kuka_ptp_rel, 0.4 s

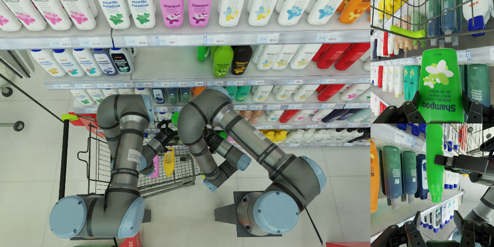R joints -50 -188 -116 124 100 179, 411 -75 -120, 64 77 0, -77 64 0, 65. L joints -92 -192 -103 101 53 -173, 468 -4 -233, 75 -63 -20, 64 77 -2, 75. Camera -4 -48 948, 37 1 -93, -2 -100 -1

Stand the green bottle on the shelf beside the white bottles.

R: GRIP(65.2)
L: PTP_REL {A1 0.17, A2 0.23, A3 -0.10, A4 -0.02, A5 -0.32, A6 0.11}
L: GRIP(35.3)
